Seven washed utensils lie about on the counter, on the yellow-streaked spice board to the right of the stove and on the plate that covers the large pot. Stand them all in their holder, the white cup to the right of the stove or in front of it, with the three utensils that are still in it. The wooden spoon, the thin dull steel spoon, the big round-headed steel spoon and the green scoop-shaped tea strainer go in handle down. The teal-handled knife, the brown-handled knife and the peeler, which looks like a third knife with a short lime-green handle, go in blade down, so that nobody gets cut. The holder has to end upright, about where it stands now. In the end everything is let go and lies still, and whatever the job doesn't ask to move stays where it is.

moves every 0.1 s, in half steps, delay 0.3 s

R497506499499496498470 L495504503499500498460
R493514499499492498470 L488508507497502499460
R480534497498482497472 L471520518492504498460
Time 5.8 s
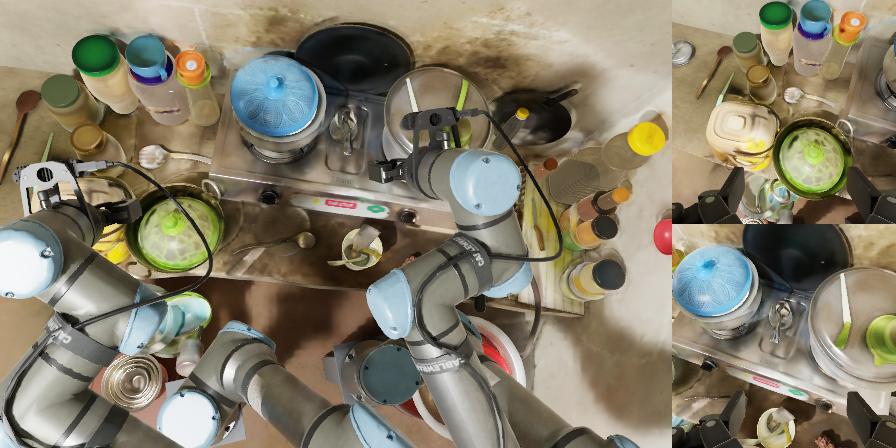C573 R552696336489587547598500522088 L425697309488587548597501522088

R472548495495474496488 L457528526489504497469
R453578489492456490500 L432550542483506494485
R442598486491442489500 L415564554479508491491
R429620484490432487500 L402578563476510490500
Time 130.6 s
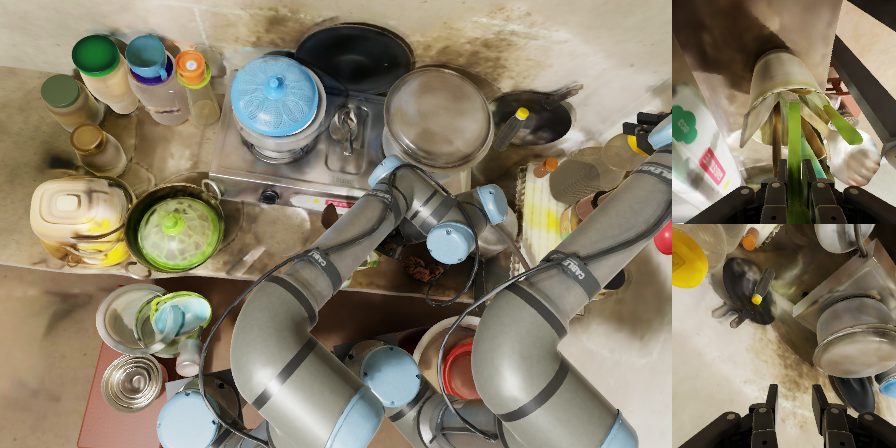C573 R656678353465575557418505443033 L547763314438578493491485402016

L503504498498494501490
L505508497499492503490
L505508497499492503490
L503510496
L503512496
L503514496
L503516498
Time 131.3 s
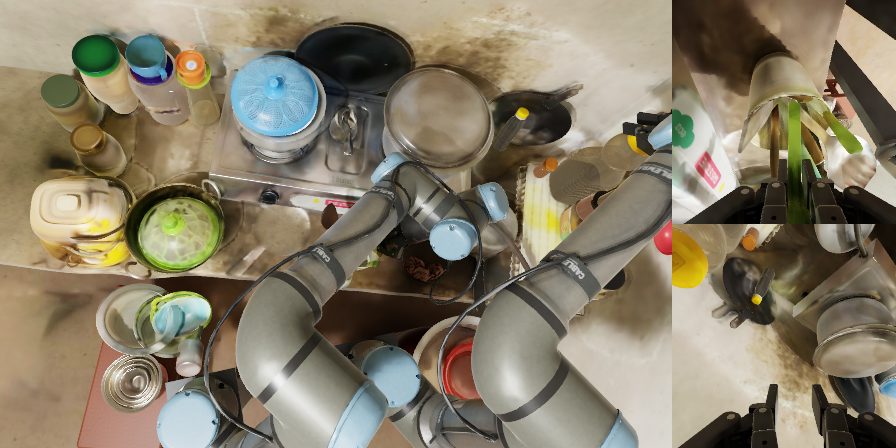C573 R656678353465575557418505443033 L548764314437577490496484401016

L503516496
L503518496
L503518496
L503516498
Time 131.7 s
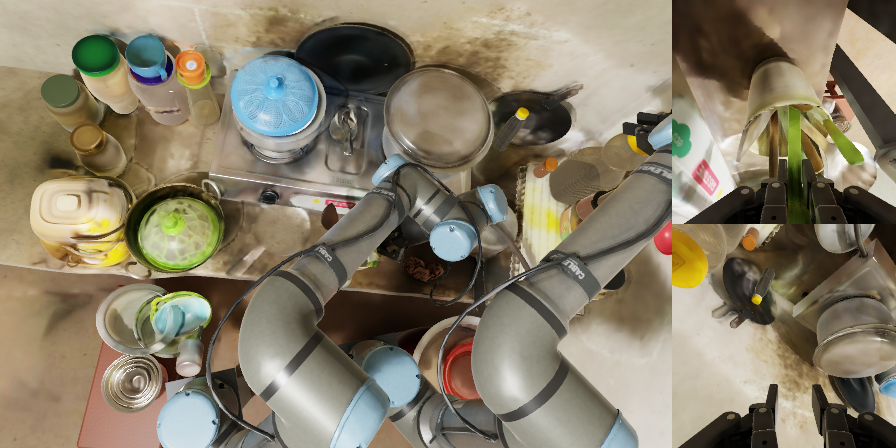C573 R656678353465575557418505443033 L549766313437577490496484401016

L503510496
L501506497
hold
hold
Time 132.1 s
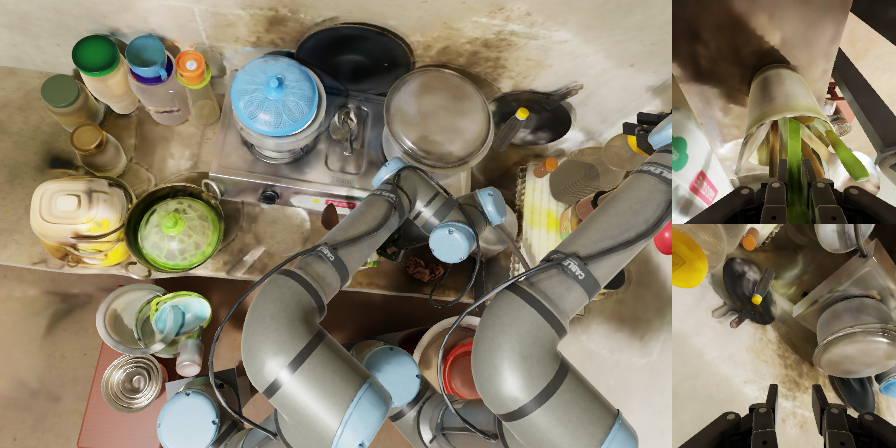C573 R656678353465575557418505443033 L549769313437577490496484401016

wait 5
L502504499
L502508499
L503512498
L503514496
L503514496
L503514496
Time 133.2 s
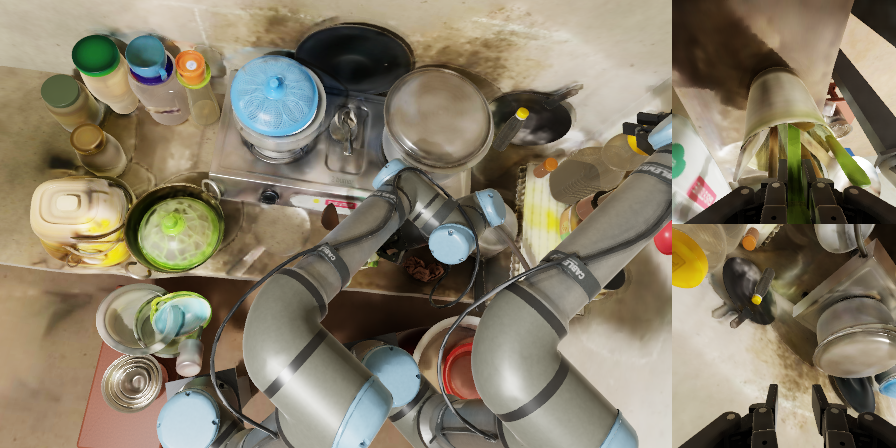C573 R656678353465575557418505443033 L550771313437577490496484401016

L505512497
L505514497
L503508498
L502504499
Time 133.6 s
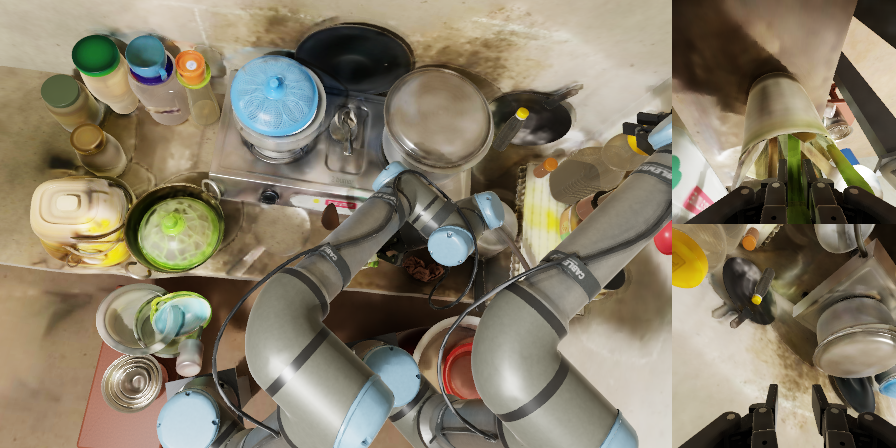C573 R656678353465575557418505443033 L550773312437577490496484401016

hold
hold
hold
L500500500500500500514
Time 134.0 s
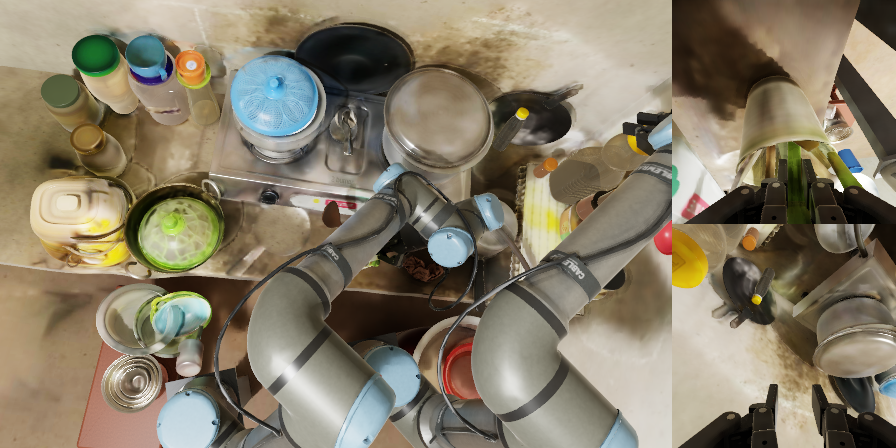C573 R656678353465575557418505443033 L550774312437577490496484401016

L500500500500500500511
L500500500500500500511
hold
L504500500
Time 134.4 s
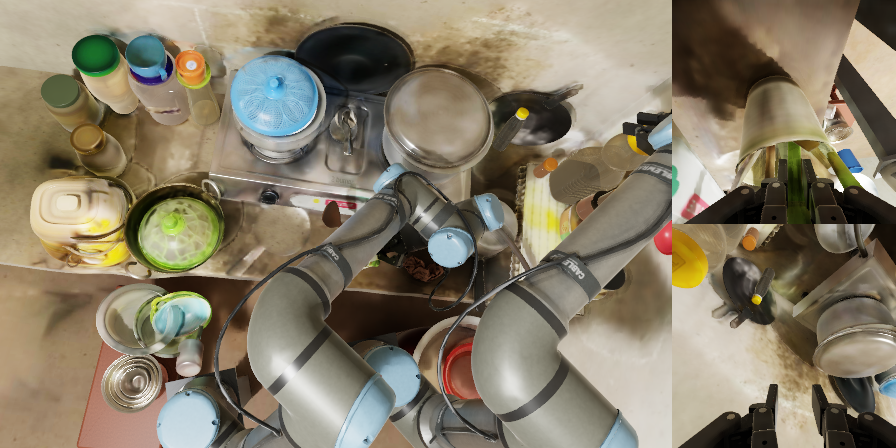C573 R656678353465575557418505443033 L550774312437577490496484401026

L507498501
L518496499
L525492500
L543490499
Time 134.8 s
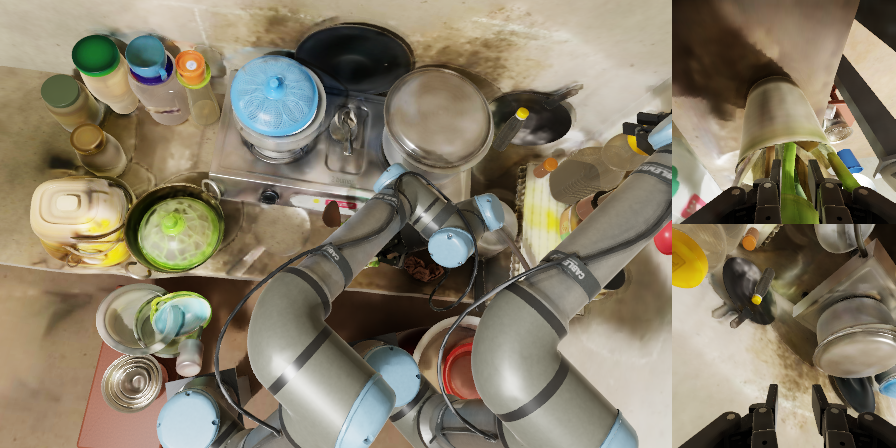C573 R656678353465575557418505443033 L551774312437577490496484401027

L553486500
L572468499
L584450499
L588416497501502497500
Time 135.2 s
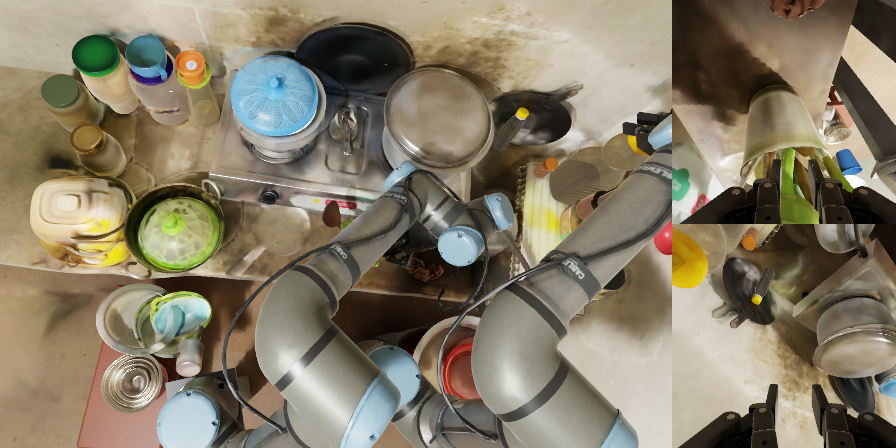C573 R656678353465575557418505443033 L558772312437577490496484401027

L582394496500502496500
L571386497501500493540
L565396498501500493540
L548422501501500493540
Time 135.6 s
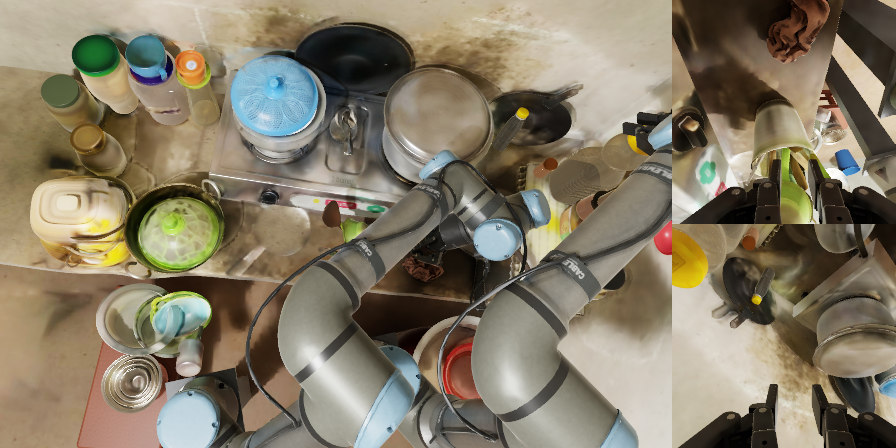C573 R656678353465575557418505443033 L573759311438578491495484401027

L535442501502500495540
L519466501500498496533
L512478500501500497520
L504490500499500498508
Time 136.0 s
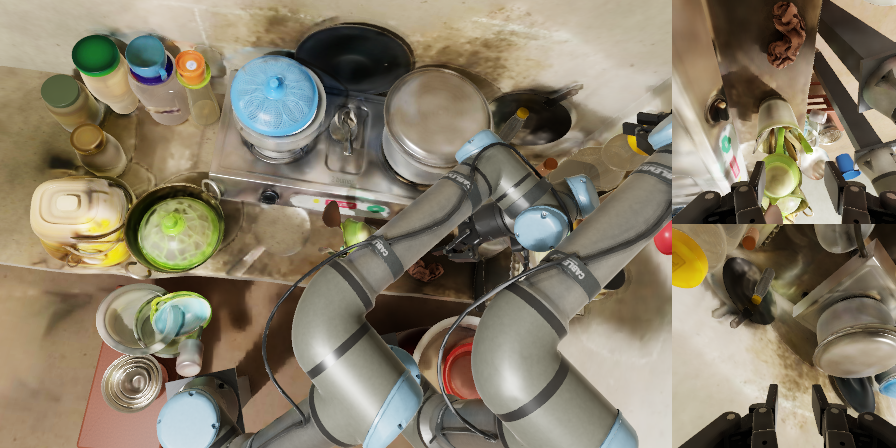C573 R656678353465575557418505443033 L583742311442581491495485401074

hold
hold
hold
hold
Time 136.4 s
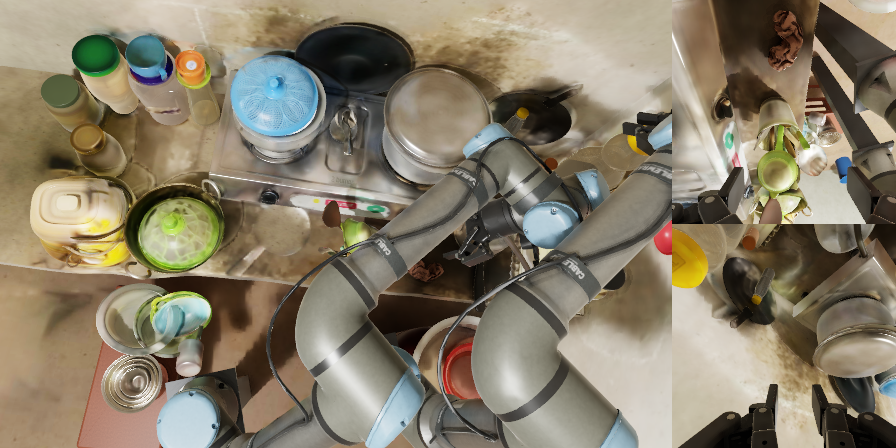C573 R656678353465575557418505443033 L584740311442581491495485401088

hold
hold
hold
hold
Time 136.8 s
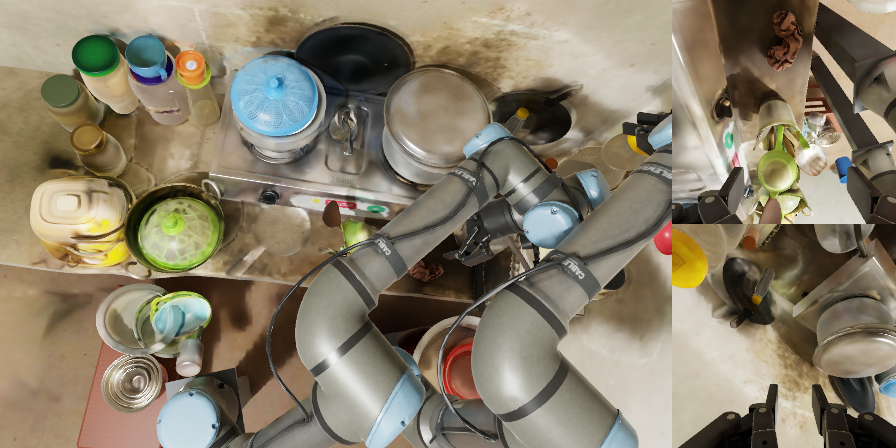C573 R656678353465575557418505443033 L584740311442581491495485401088

hold
hold
hold
hold
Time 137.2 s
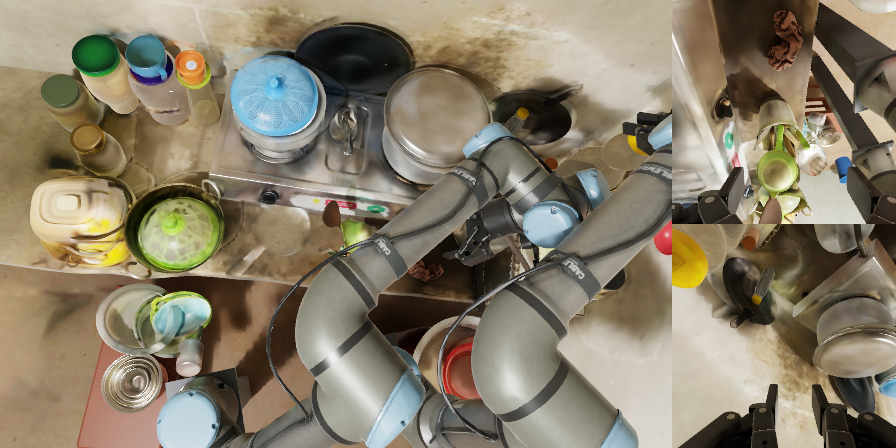C573 R656678353465575557418505443033 L584740311442581491495485401088

hold
hold
hold
hold
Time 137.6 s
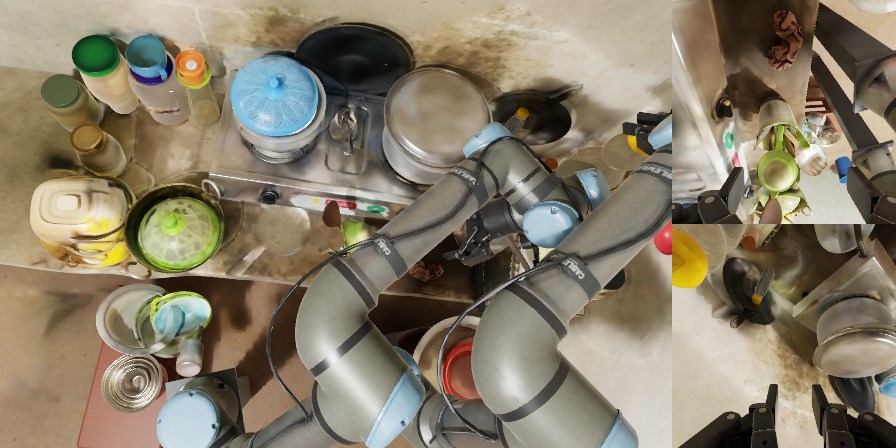C573 R656678353465575557418505443033 L584740311442581491495485401088

done
